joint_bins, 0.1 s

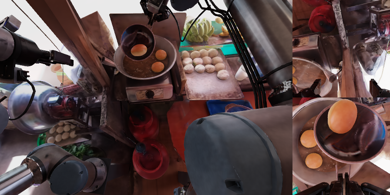R joints 104 -70 63 -105 -78 32, 662 49 411, 32 28 -91, 20 91 35, 5. L joints 71 -127 112 -103 -82 -16, 373 355 427, 50 -3 -87, 1 100 -3, 88. Camera 85 -12 759, 46 10 -88, 11 -99 -5

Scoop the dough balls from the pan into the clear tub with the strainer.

121 126 134 126 125 128 0 128 128 128 128 128 128 255
